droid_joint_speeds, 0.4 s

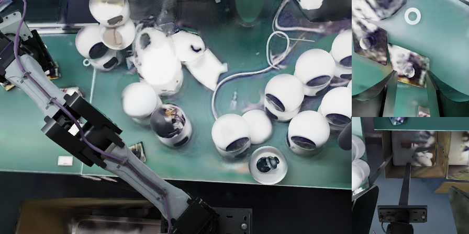R joints -12 86 110 -86 -6 -9, 279 -391 311, 49 -1 -87, -2 -100 0, 87. L joints 51 145 130 -45 13 23, 389 776 43, 49 23 -84, 41 -91 -1, 36. Camera -2 215 1060, 23 19 -95, 4 -98 -18

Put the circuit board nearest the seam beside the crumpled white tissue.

[0.00, 0.00, 0.00, 0.00, 0.00, 0.00, 0.00, 0.00, 0.08, 0.05, -0.01, -0.01, -0.01, 0.59]
